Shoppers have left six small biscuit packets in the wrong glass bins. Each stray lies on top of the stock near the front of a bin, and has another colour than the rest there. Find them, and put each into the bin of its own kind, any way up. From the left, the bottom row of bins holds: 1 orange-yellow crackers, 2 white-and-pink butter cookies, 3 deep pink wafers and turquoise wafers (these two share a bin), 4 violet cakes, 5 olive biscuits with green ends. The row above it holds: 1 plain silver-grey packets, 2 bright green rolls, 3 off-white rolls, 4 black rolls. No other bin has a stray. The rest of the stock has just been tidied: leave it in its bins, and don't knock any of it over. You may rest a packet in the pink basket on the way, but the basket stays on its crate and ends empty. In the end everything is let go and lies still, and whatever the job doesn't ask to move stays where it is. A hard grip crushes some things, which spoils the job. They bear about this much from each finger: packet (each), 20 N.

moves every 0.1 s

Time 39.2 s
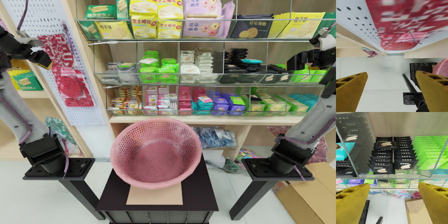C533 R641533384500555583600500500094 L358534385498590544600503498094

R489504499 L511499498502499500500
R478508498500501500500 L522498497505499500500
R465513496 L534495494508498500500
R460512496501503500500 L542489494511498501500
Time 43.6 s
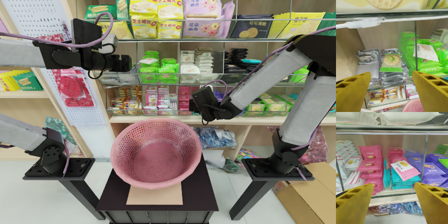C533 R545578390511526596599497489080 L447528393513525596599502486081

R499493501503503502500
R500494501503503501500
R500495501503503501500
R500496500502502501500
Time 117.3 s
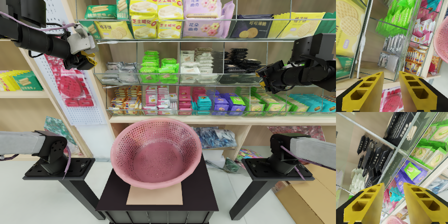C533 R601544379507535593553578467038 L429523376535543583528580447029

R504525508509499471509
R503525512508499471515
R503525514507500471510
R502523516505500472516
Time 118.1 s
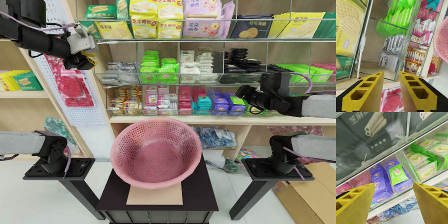C533 R599568387519532593588536469076 L429523376535543583528580447029

R502516512502501477511
R502508509503501482506
R503503507504501485500
R503502505504501488500
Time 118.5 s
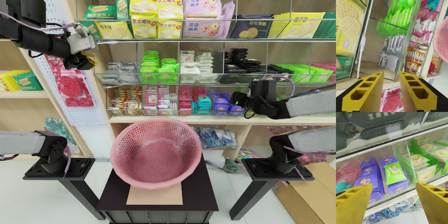C533 R599575390525531592594516469085 L429523376535543583528580447029

R502505503503501489500
R502507502502500491500
R502505500502500492500
R502505500502500493500
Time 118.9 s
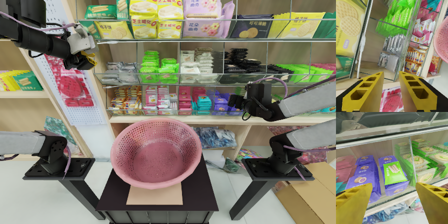C533 R599577391528530591595506469085 L429523376535543583528580447029

R502505500501500494500
R501508500500500494500
R502505498501501495500
R502503497501501497500
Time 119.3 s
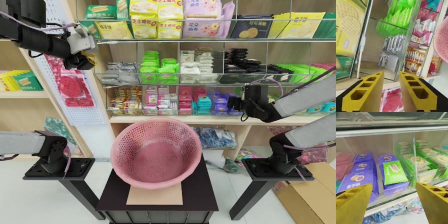C533 R599579392529530591595500470085 L429523376535543583528580447029

R503501496
R503501496
R502501496
R502502496
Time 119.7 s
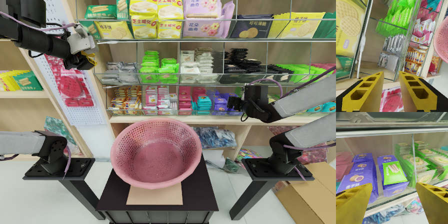C533 R599579392530529591595499469085 L429523376535543583528580447029

R502502497
R501501498
hold
hold
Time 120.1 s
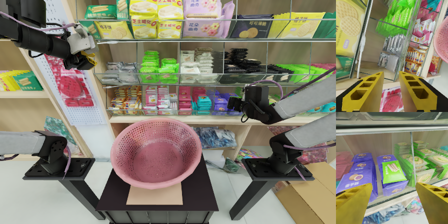C533 R599579392530528591595499469085 L429523376535543583528580447029

hold
hold
hold
R501501502501498500500
R502502505501496501500
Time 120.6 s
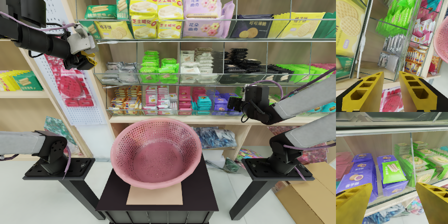C533 R600579392530527591595500469085 L429523376535543583528580447029

R503502507501493501495
R502502509501492501495
R499502510502491501495
R496502511502490501495
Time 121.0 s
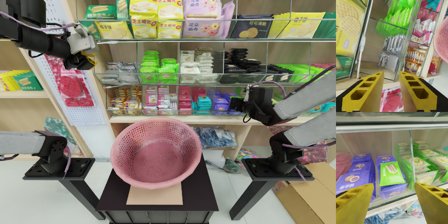C533 R602581393526527593596500473078 L429523376535543583528580447029

R496502510502489502495
R497499510503489502495
R497499510503490502495
R496500511502490501495
